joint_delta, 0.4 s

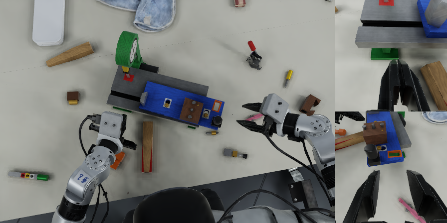R joints 20 -81 -19 -8 61 8 53, 244 -219 112, 49 71 -49, 80 -60 -6, 35. L joints -26 38 -13 -30 -51 57 13, 316 75 45, 73 -43 -53, -49 -87 3, 0. Camera 81 8 926, 25 -5 -97, -21 -98 0

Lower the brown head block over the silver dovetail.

R465495523551523517515501 L490502484545531474483554
